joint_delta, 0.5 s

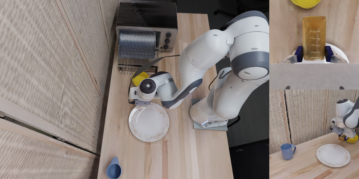R joints -14 0 7 -159 -35 157 -25, 371 -51 111, 0 -22 -98, -100 -8 2, 47. Camera 408 351 1084, 3 -42 -91, -100 -6 0

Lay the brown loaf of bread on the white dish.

R565514561470457529671484
